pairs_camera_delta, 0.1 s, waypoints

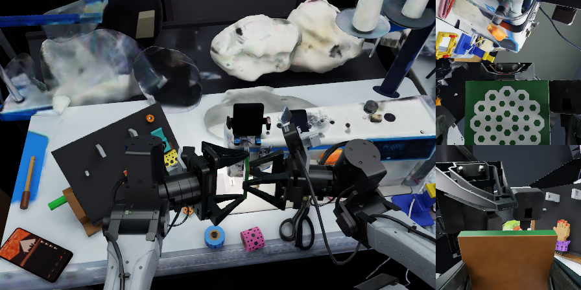R 59 57 647, -100 -6 3, 5 -45 89, 59. L 38 58 642, 89 -16 42, 4 -89 -45, 89. Camera 820, 0 -58 -81

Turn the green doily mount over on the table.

R: position x=+0 y=-1 z=+0 rotation rx=+0.1 ry=-0.1 rz=+0.2 grip=-14 | L: position x=-23 y=+6 z=-11 rotation rx=+0.0 ry=+0.1 rz=+0.0 grip=+1
